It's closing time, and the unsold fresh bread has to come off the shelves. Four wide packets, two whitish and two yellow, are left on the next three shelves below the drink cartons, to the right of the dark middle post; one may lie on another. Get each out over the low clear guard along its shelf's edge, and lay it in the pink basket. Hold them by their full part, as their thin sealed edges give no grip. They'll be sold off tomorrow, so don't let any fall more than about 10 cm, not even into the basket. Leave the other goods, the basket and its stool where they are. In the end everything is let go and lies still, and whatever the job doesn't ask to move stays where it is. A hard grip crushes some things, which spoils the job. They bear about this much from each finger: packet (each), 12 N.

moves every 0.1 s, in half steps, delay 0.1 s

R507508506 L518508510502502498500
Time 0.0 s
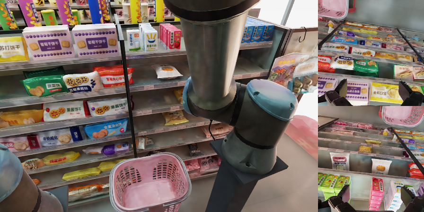C536 R548511435486588546406502467087 L376512373482588545407500464088

R516516512502498502500 L536518522503504497500
R533536525503498507492 L576536545508510491492
R546548534506496509492 L602548558510514490492
R552558542506496509487 L624558569513516486488
R555556540507496508495 L624556571511516486495
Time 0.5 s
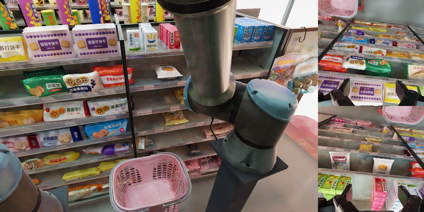C536 R554518440482586547406499465079 L391519381490586550405507470079

R554558542504496509490 L624558571511516486490
R555558540506496509495 L624560571511516488494
R552558542506496509489 L626560570513516488489
R553558540507496508494 L624558571511516488494
R555558540504496509489 L624560571511516486490
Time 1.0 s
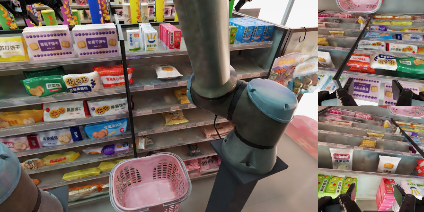C536 R567531449474582551408495462066 L419532397506581559403519484066

R555558540506494509495 L624560571511516486495
R555556540506496509490 L626560570511516486490
R552558542506496509495 L626560570511516488495
R555558540504496509490 L624560569511516488490
R555558540506494509495 L624562569513516488495
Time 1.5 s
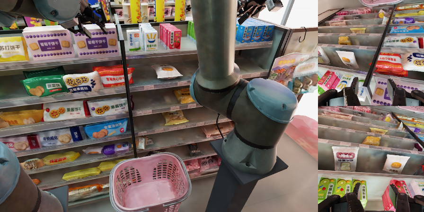C536 R579544459467578553410490459052 L448545414522573564405530498053

R555558540506496509489 L624560569511516486489
R552558542506496509494 L626562570511516486494
R553558540506496509489 L626558572511516486489
R555556540507496508495 L626558572513516488494
R557556541507496508490 L624558571513516488490
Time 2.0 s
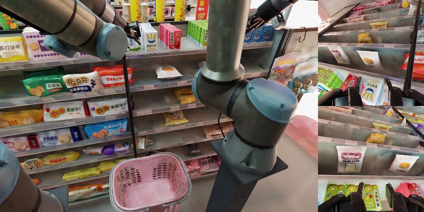C536 R590557467460573555412485455041 L473557428536565567409539512041

R556556543506496509495 L624560569511516488494
R554556542506496509489 L626560570511516486489
R554554542506496509494 L626558570511516486494
R555556540507496508489 L626558570513516488489
R557556541506496509494 L624558569513516488494
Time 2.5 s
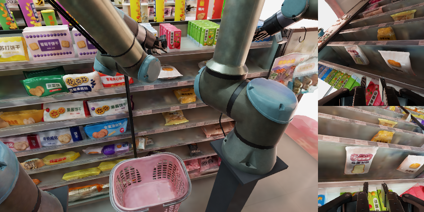C536 R604571477452567557415481451025 L505571446552553567416547529025

R554556542506496509489 L626560570513516488490
R554556542506496509494 L624560569511516486494
R551558541507496508489 L626560570511516488489
R546558543507496508495 L622560569511516488494
R540558543507496508490 L618562568512514490489
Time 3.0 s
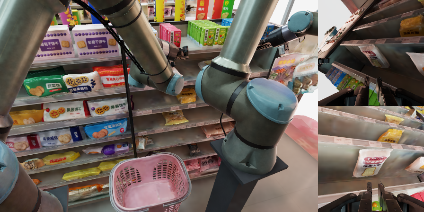C536 R616584486446561558418478447011 L533584463565540564426551543011

R538558545509496508495 L612562569512512490495
R529560545509496508491 L600564570513506495492
R523560548509496508500 L589564572513504499500
R504562550511498506500 L571568572511498504500
R491564551513498507500 L556570573510494508500
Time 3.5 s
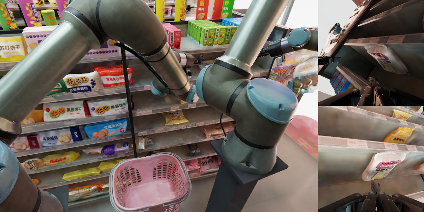C536 R622598497441553560421476444000 L556597479571531563431549553000

R468566555513500505500 L538572573512486513500
R455568556513500505500 L529572576511482515500
R456552546512500502500 L518558559510484512500
R469540532509500504500 L514542542506488509500
R486518516 L506522518503496505500
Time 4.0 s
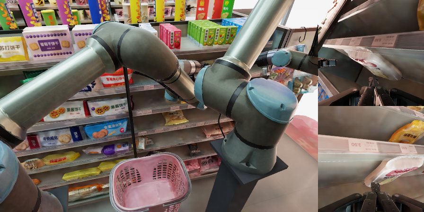C536 R615612508439545565422479441000 L564611495561531573422539549000

R494508507 L505510507
L500506498
L498504500
L498504500
L500504500
hold
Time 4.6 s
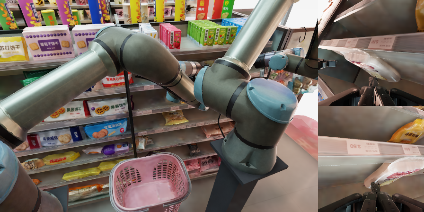C536 R614613509438544566422479441000 L564613496560531574421537549000

hold
hold
hold
R498502512 L496504511
R495506522 L491508523
R490516545 L484518546
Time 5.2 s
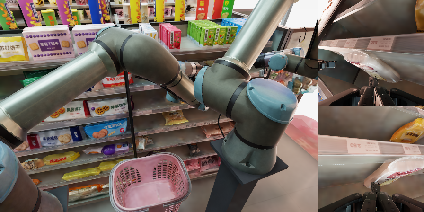C536 R614613510439544566422479441000 L564614497560531574421537549000

R485526560 L481526561
R473536568 L487536573498486508500
R464542562 L495540571495472515500
R461542549 L508538561494466519500
R465538540 L514534550495470515500
